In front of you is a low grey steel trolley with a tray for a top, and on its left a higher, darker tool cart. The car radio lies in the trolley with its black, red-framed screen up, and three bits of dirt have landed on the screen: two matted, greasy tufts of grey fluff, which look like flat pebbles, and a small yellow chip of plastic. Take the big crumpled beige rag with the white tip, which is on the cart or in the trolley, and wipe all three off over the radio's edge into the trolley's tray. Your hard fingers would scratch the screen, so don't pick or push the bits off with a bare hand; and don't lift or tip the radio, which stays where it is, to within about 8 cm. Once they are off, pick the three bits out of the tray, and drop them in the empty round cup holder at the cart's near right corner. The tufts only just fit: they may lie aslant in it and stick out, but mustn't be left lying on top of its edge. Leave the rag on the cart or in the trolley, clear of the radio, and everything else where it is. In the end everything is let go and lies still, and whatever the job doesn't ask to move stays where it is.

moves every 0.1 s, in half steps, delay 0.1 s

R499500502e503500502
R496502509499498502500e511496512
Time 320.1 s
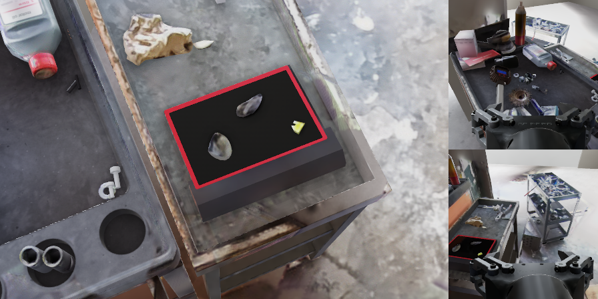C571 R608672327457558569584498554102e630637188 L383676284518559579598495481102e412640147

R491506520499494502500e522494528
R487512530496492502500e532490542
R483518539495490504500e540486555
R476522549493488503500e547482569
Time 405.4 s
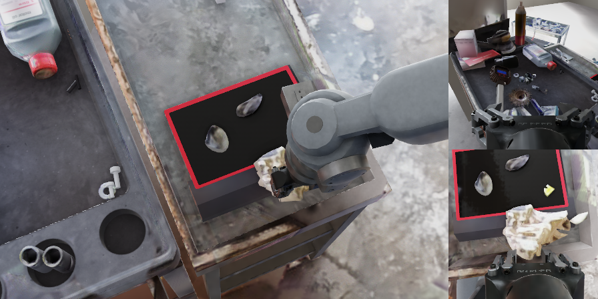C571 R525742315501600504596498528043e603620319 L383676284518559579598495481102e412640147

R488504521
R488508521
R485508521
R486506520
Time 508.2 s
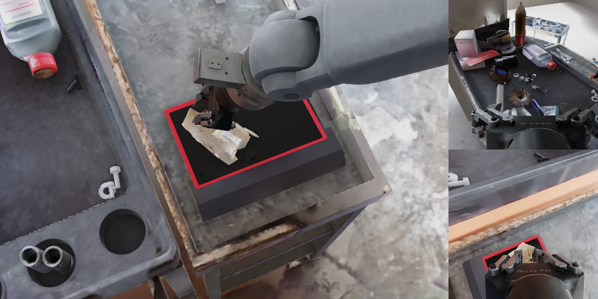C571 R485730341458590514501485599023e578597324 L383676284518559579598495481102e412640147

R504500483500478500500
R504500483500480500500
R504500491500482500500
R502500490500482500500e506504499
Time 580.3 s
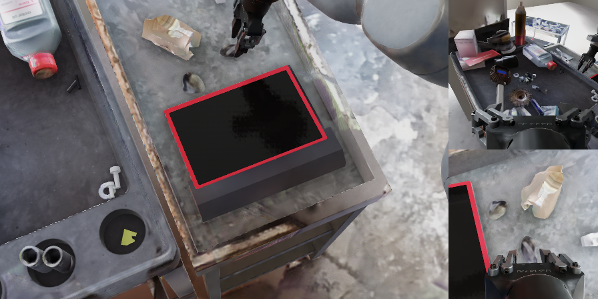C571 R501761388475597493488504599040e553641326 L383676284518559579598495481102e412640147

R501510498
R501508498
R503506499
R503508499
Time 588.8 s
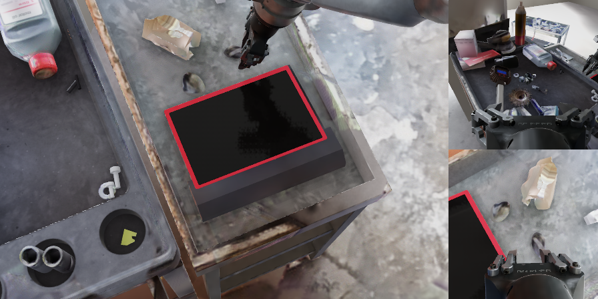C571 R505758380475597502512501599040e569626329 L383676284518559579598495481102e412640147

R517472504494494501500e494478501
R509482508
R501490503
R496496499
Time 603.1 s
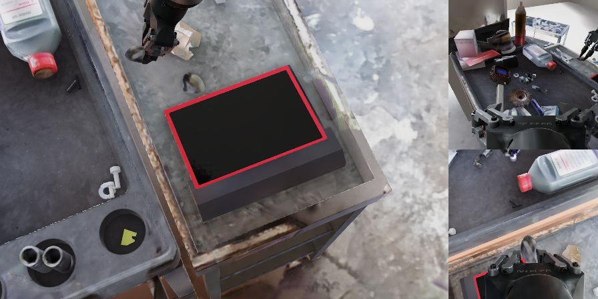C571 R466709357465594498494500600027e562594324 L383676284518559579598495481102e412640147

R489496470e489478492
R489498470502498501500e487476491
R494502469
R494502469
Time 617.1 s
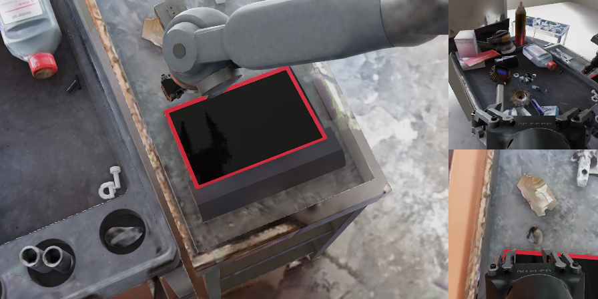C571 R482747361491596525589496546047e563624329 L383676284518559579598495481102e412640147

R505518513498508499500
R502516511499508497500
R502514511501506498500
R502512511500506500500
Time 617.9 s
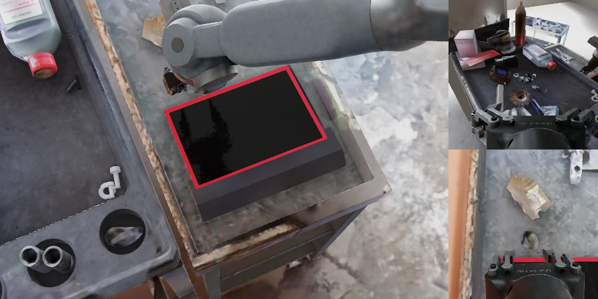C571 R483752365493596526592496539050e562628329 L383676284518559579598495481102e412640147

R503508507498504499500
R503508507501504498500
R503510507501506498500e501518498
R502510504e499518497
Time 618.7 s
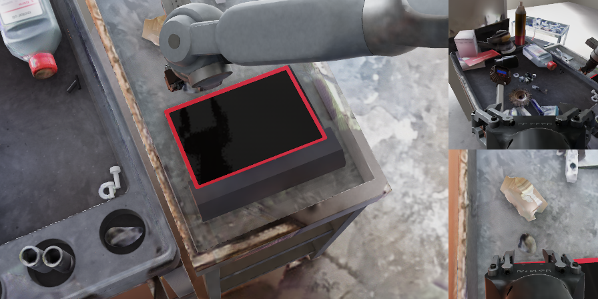C571 R484755367496596526594495534050e560632328 L383676284518559579598495481102e412640147

R502506504
hold
hold
hold
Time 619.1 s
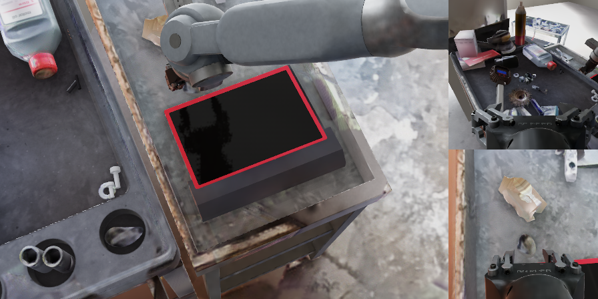C571 R484755368496596526594495533050e560633328 L383676284518559579598495481102e412640147

R499504502500508500500
R498504503500514500500
R494504501498516499500
R493504503500514500500
R494508505500508500500
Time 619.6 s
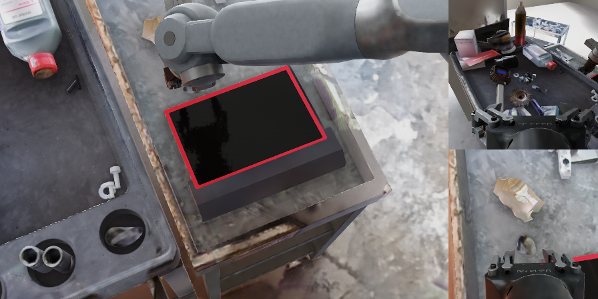C571 R483756368499596526597495524050e559635328 L383676284518559579598495481102e412640147

R497514505
R499512504e502522497
R499510504e505522496
R501512503
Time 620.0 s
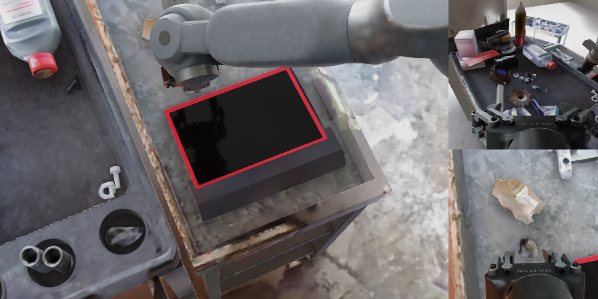C571 R482758369499597526597495523050e557637327 L383676284518559579598495481102e412640147

R501510506
R498510503
R498508503
R502510501
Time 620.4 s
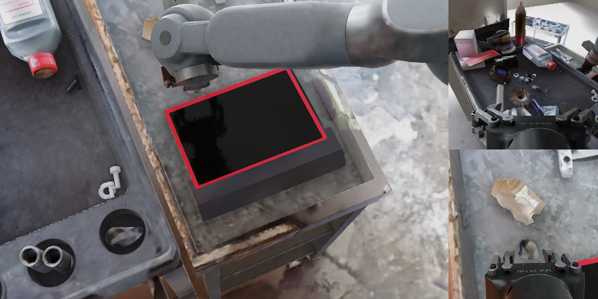C571 R482760370499597526597495523050e557639327 L383676284518559579598495481102e412640147

R502510501
R501512498
R500510500
R501510498
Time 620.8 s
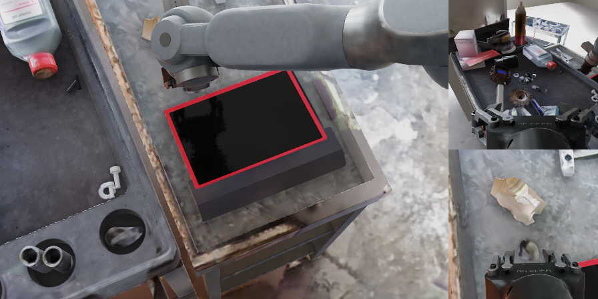C571 R482762370499597526597495523050e557640327 L383676284518559579598495481102e412640147

R503512499
R501508498
R502506501
R500506500
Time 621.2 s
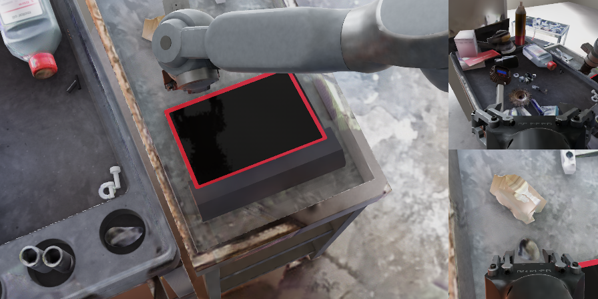C571 R482763370499597526597495523050e556641327 L383676284518559579598495481102e412640147

R500508500
R501508498
R502506501
R502506501
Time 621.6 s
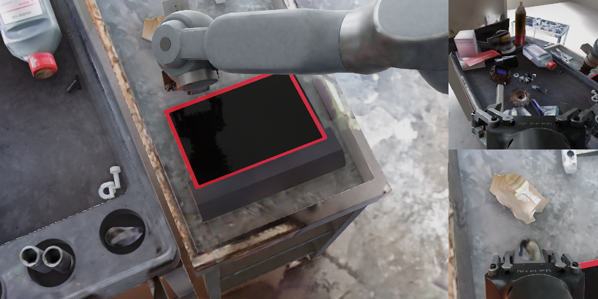C571 R482764370499597526597495523050e556642326 L383676284518559579598495481102e412640147

R503506499500500500460
R504504498500500500460
R508506498501502498460
R508506498499502497466
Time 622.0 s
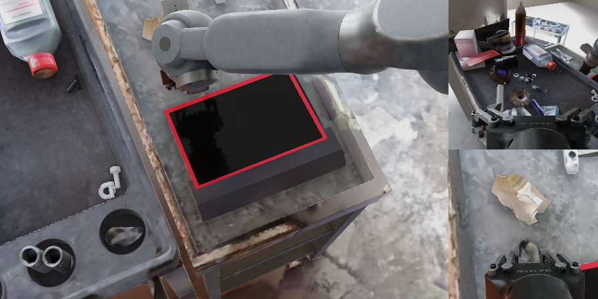C571 R481764370498596526597496522035e556642326 L383676284518559579598495481102e412640147

R507506497499500497466
R506504499498500499466
R507506497
R507506497
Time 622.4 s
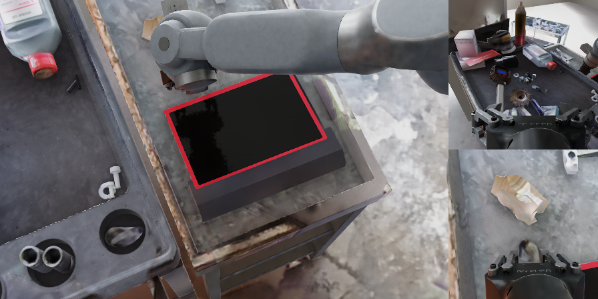C571 R482764370499597526597495523035e556642326 L383676284518559579598495481102e412640147

R507504497
R507504497
R507506497
R507506497
R507504497
R507504497
R507506497
R507506497
R507504497
R507504497
R507506497
R506502499501500498506
R507498497
R507494497
R503488499
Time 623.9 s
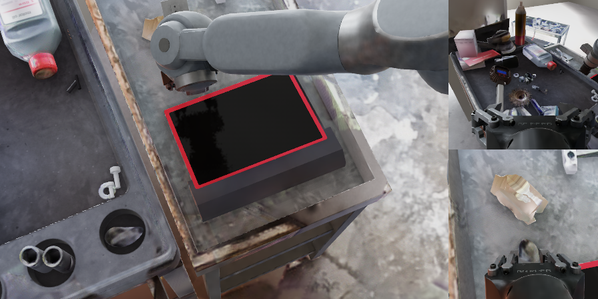C571 R483764370500596526597494523035e556641327 L383676284518559579598495481102e412640147

R497476501
R496468499
R494474501
R494484501
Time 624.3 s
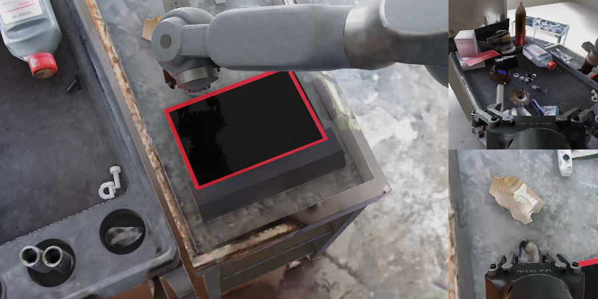C571 R483760370500596526597494523035e557639327 L383676284518559579598495481102e412640147

R494492501
R494494501
R494494498
R494494498
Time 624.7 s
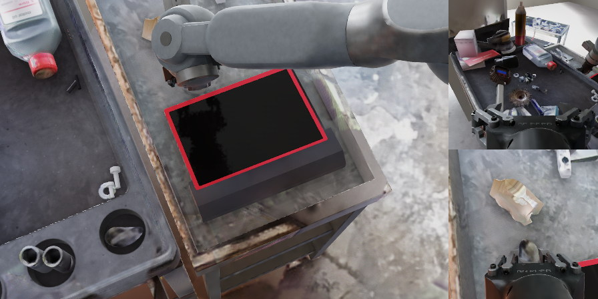C571 R483759370500596527597494523035e557639327 L383676284518559579598495481102e412640147

R494496498
R497500498
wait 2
R497488498
R497476498
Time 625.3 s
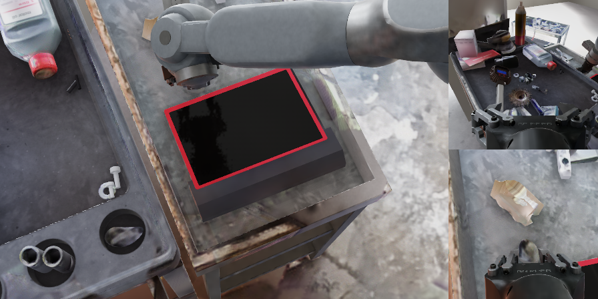C571 R483759370500596526597494523035e558638327 L383676284518559579598495481102e412640147

R496468499499498502500
R497468498
R502468504502498501500
R501468503
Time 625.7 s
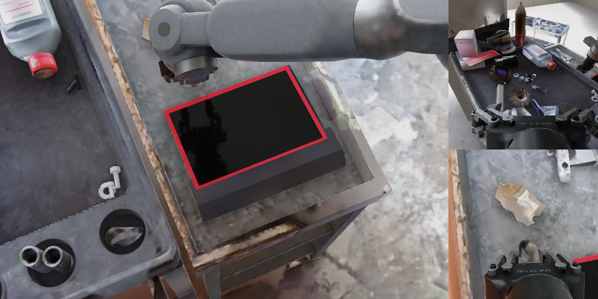C571 R482752369498597526597496524035e559635328 L383676284518559579598495481102e412640147

R502476504501498498500
R496476502503492499500
R493474500502488501500
R494472498502486501500
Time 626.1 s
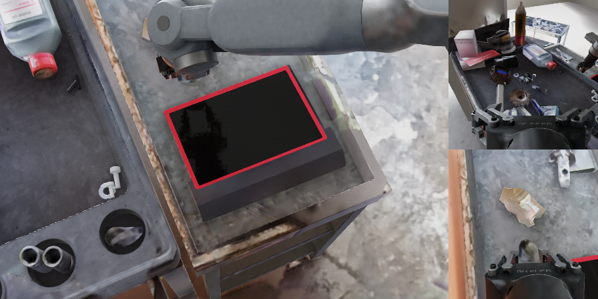C571 R481747368496597526596496529036e561631328 L383676284518559579598495481102e412640147

R494472501502486501500
R494472498503486502500
R496476502504488501500
R496476499502488501500
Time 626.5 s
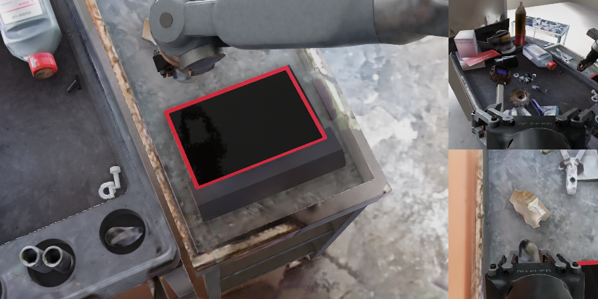C571 R479742367493596526593497537036e563627329 L383676284518559579598495481102e412640147

R494474498502488501500
R494472501502486501500
R491470499502486501500
R493470500503486502500
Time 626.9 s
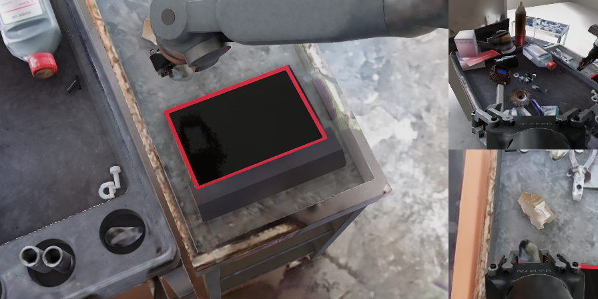C571 R477737366490596525589498546036e564623329 L383676284518559579598495481102e412640147

R494476501503488502500
R496478499503490499500e497468501
R493474500503488499500e496462499
R491470499503486499500
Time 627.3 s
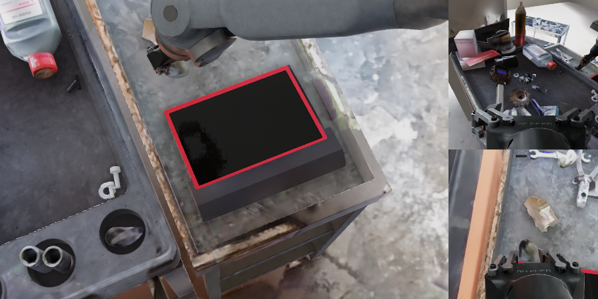C571 R476733365486596525585498552036e565619329 L383676284518559579598495481102e412640147

R496472499502486501500
R496472499503486502500
R496476502503490502500
R494476498502488501500e495468497
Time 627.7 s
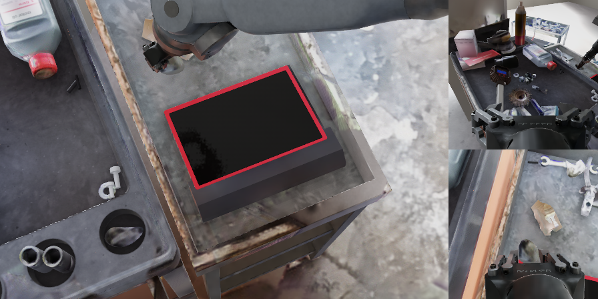C571 R474727364482595525579499561036e566613328 L383676284518559579598495481102e412640147

R493474500502486501500e493462495
R496472502504486501500
R496474499503486499500
R495474497503486499500
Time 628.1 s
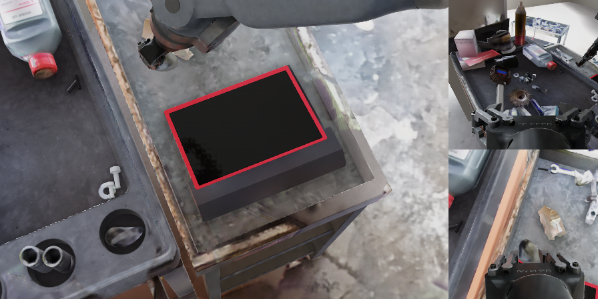C571 R472722363479595523574499568036e566609328 L383676284518559579598495481102e412640147

R493476503503490499500
R494476498502488501500e493464493
R492474497503486502500e491456492
R496472499504486501500
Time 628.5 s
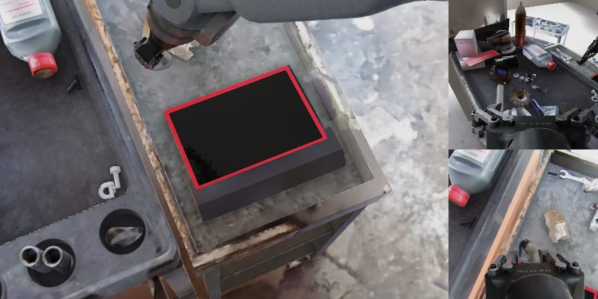C571 R470717361476595522566500575036e566604327 L383676284518559579598495481102e412640147

R493476495503486499500
R492476494502484501500
R494482498502490501500e490466490
R495486497502494501500e484460489
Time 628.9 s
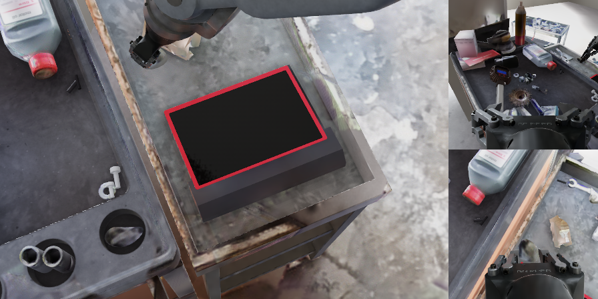C571 R468712359472594519559501581036e566598326 L383676284518559579598495481102e412640147

R495486489504490501500
R493484483504488501500
R493486483503488499500
R491488482502490501500e485472490
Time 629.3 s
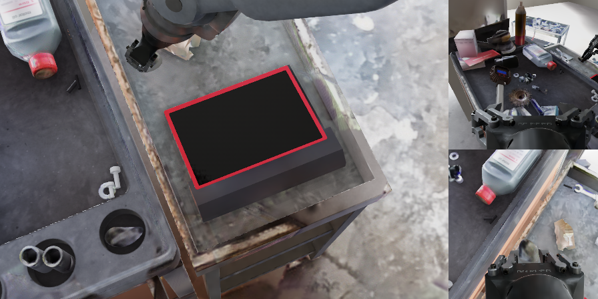C571 R466710355471594519553499585036e564593324 L383676284518559579598495481102e412640147

R490492479502492501500e482470490
R493496478501492498500
R492498477500492500500
R492498477502492501500
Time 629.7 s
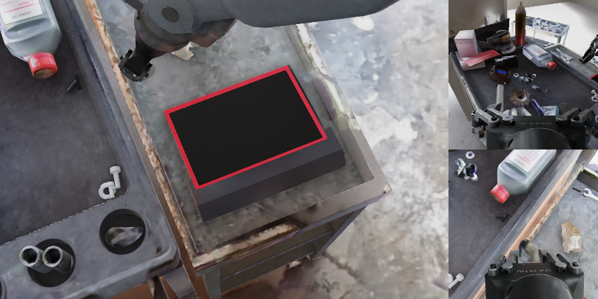C571 R464708351469594517549500587036e562589323 L383676284518559579598495481102e412640147

R491498474502492501500
R491500474503492499500e487484494
R490500476503492499500e485484494
R491500474503494499500
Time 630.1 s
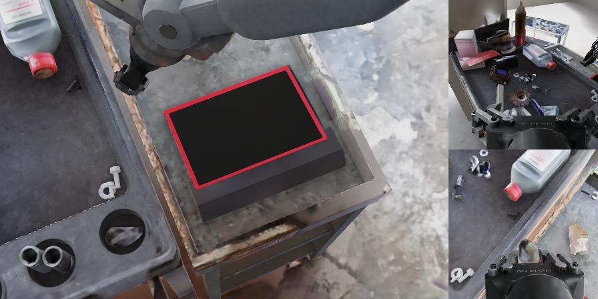C571 R461708344468593516543499590036e561588322 L383676284518559579598495481102e412640147

R493500475502494501500
R491500474502492501500
R490500476502492501500
R488500475502492501500
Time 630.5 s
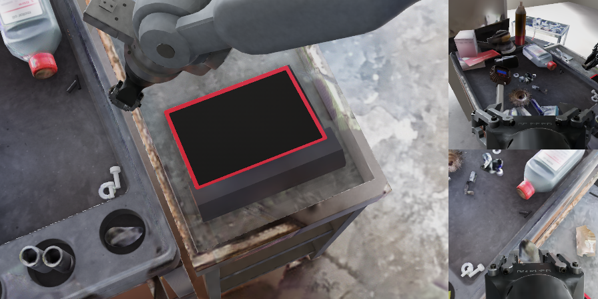C571 R460708339466593515539499592036e559587322 L383676284518559579598495481102e412640147

R488500475502492501500
R488498475502492501500
R490498476502494501500
R491498474502494501500
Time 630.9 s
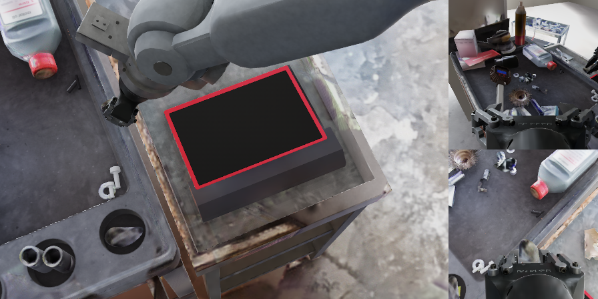C571 R458708333465593514535499594036e558587322 L383676284518559579598495481102e412640147

R492500473502492501500
R491500474502492501500
R493500475503492499500
R494500474503492499500
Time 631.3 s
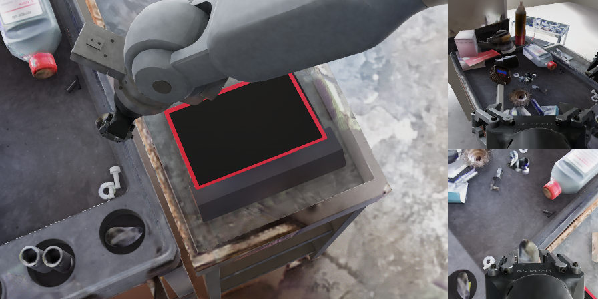C571 R457708328464593512530499595036e557586321 L383676284518559579598495481102e412640147

R494500474502492501500e502508504
R495500475502492501500e507510505
R497500473502494501500
R498500472
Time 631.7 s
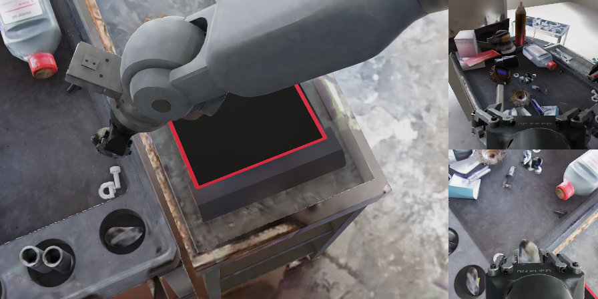C571 R456708322463592511525499597036e557587322 L383676284518559579598495481102e412640147

R498502472
R498502472
R499500473
R501500471e505512506
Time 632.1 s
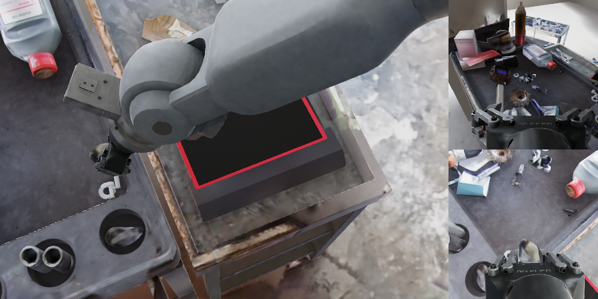C571 R456709316463592511525499597036e556587322 L383676284518559579598495481102e412640147

R502500472e507518507
R503502471
R502502472
R502502472
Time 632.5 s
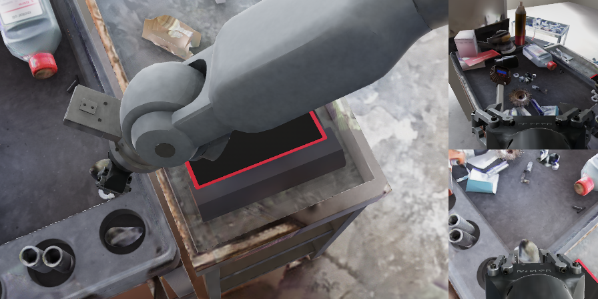C571 R456709310463592511525498597036e557589323 L383676284518559579598495481102e412640147

R504504469
R506502470e509520508
R505502472e510524510
R505502472
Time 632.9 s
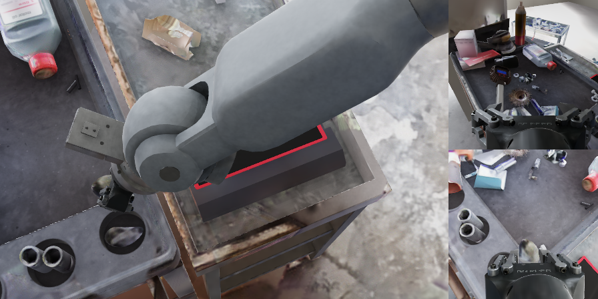C571 R457709305463592512525498597036e556590323 L383676284518559579598495481102e412640147

R505502472
R507502473
R505502475e506522509
R503502482e509528511
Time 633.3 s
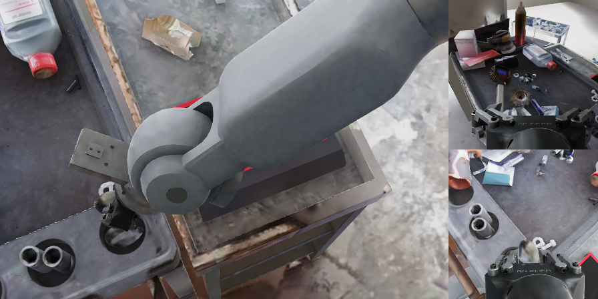C571 R459709299463592512525498597036e556593324 L383676284518559579598495481102e412640147

R501504484
R502504487
R503504485
R501504484e504524508
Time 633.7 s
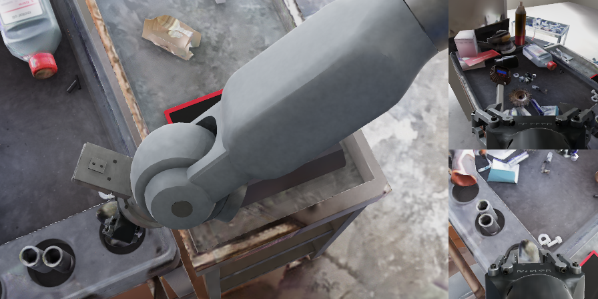C571 R459710295463592511525498597036e557596325 L383676284518559579598495481102e412640147

R502504487e506528509
R501504488
R501502491
R500502493
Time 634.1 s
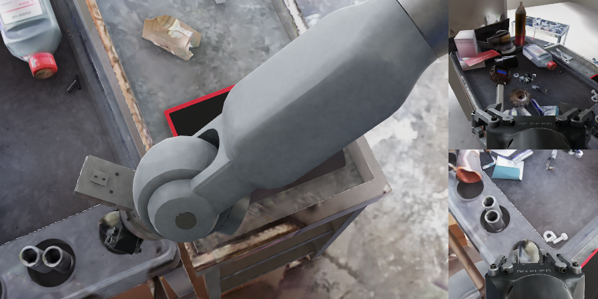C571 R460711293463592511525498597036e557600326 L383676284518559579598495481102e412640147

R499506494e505522506
R498508499e507530507
R500510500
R498510503
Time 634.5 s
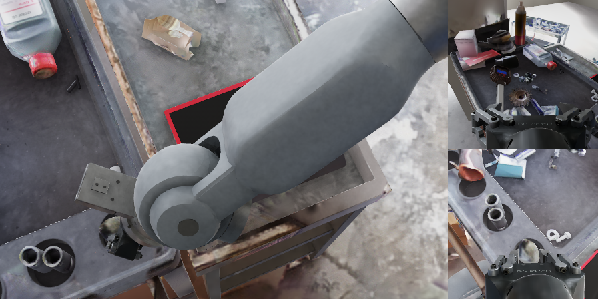C571 R460712291463592511524499597036e557603327 L383676284518559579598495481102e412640147

R499510504
R499512504
R499512504e507524505
R499512504e507528505
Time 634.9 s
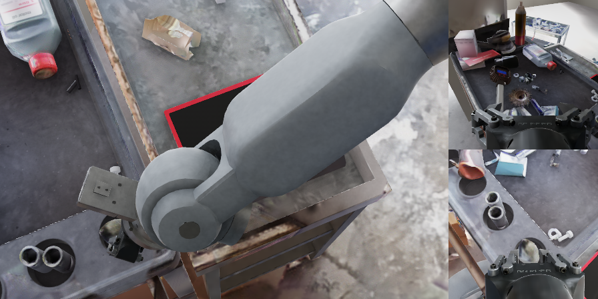C571 R460714291463592511524498597036e557605327 L383676284518559579598495481102e412640147

R498510503
R497506508
R499502509
R499502509
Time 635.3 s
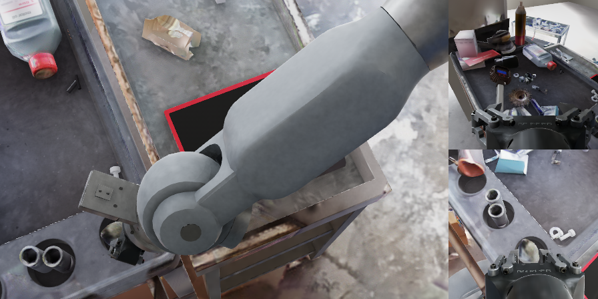C571 R460715291463592511524499597036e558608328 L383676284518559579598495481102e412640147

R499502509
R499502509
R499502509
R500502507
R499502504
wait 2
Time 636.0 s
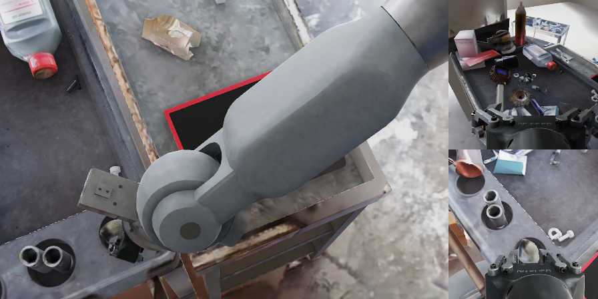C571 R460715291463592511525498597036e558608328 L383676284518559579598495481102e412640147

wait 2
R504504501
R507506500
R506504499498500499514
R505502496498500499511
R502500497498500499508
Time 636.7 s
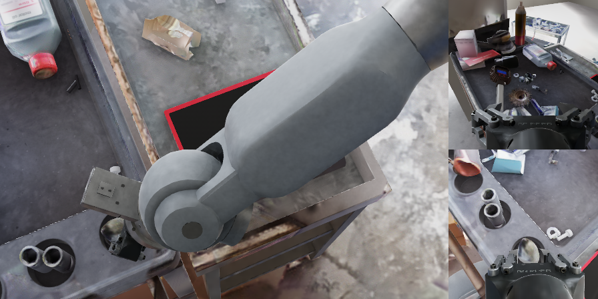C571 R461716292463592511525498597045e558608328 L383676284518559579598495481102e412640147

R501498496
R501498496
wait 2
R502486497
R505476496
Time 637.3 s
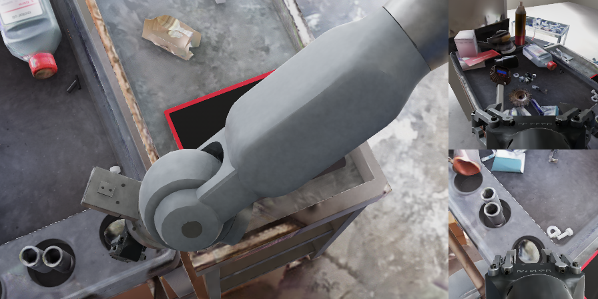C571 R461715291464592511525499597046e559607328 L383676284518559579598495481102e412640147

R506470499
R508470498
R507470500
R506478499
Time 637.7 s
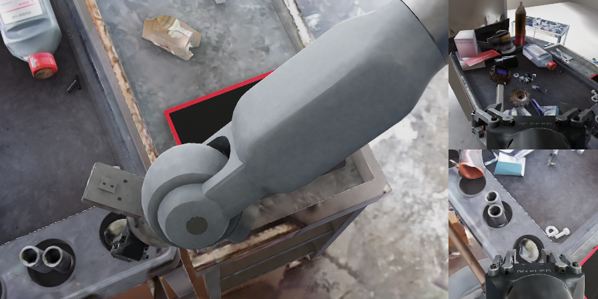C571 R462710291463592511525499597046e561604327 L383676284518559579598495481102e412640147

R508480498502500501516
R514478497502500501516
R515474496500498500511
R515474496
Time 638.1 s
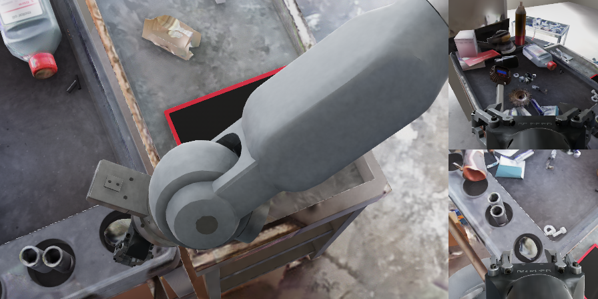C571 R464706291463592511525498597060e564601327 L383676284518559579598495481102e412640147

R515474496
R518474495
R512482496e510466490
R511482498502500501515e508462489
